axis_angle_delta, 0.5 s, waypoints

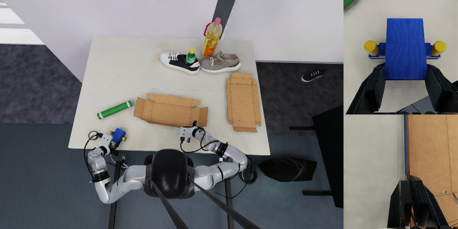R 264 -68 47, 41 55 -73, 90 -8 44, 2. L 175 314 36, 65 -28 -71, -39 -92 0, 46. Camera 14 4 1000, 33 0 -95, 6 -100 2

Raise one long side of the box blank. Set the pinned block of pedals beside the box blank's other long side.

right position: -4.8 -0.6 0.4; rotation: 0.08 0.97 0.21 20.6; gripper: 0.0
left position: 0.0 0.0 0.0; rotation: 0.81 0.45 0.36 0.3; gripper: 0.0
